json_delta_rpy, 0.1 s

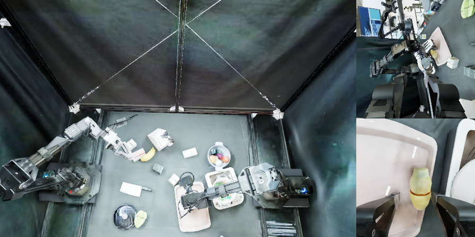R -78 -125 26, 13 -36 -92, 29 -88 38, 52. L 56 186 294, -47 -80 -37, 19 32 -93, 31. Camera -226 18 1241, 44 -2 -90, 2 -100 3

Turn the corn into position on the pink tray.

{"right": {"position": {"x": 0.0, "y": -1.1, "z": 0.1}, "rotation": {"roll": -0.3, "pitch": -0.2, "yaw": 0.1}, "grip": 0.36}, "left": {"grip": 0.47}}
